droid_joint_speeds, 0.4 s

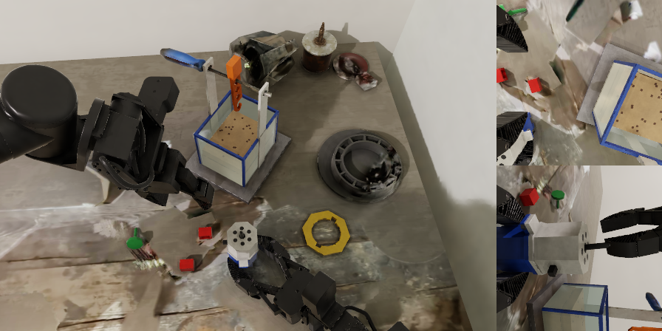R joints -2 -23 44 -98 -12 -1 11, 387 106 34, 54 82 -18, 83 -55 0, 53. L joints 84 120 78 -99 155 48 55, 434 217 131, 11 -19 -98, -3 -98 19, 72. Camera 150 59 777, 50 8 -86, 15 -99 0

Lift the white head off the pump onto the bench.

[0.00, 0.00, 0.00, 0.00, 0.00, 0.00, 0.00, 0.88, -0.07, -0.24, 0.21, -1.14, -0.63, -0.14, -0.08, 0.31]
